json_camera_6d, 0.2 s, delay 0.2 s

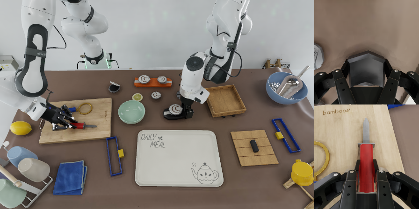R -401 97 972, 61 48 63, -4 81 -58, 24. L 146 40 1057, -1 59 81, 17 80 -58, 70. Camera 891, 1 -58 -81
{"right": {"position": [-0.401, 0.097, 0.972], "rotation": [0.793, -0.328, -0.513, -0.042, 0.811, -0.584], "gripper": 0.024}, "left": {"position": [0.146, 0.040, 1.057], "rotation": [0.986, -0.132, 0.103, 0.167, 0.800, -0.577], "gripper": 0.070}}

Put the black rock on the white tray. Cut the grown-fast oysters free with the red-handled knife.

{"right": {"position": [-0.399, 0.088, 0.957], "rotation": [0.793, -0.328, -0.513, -0.042, 0.811, -0.584], "gripper": 0.000}, "left": {"position": [0.145, 0.034, 1.042], "rotation": [0.986, -0.133, 0.104, 0.169, 0.800, -0.576], "gripper": 0.030}}
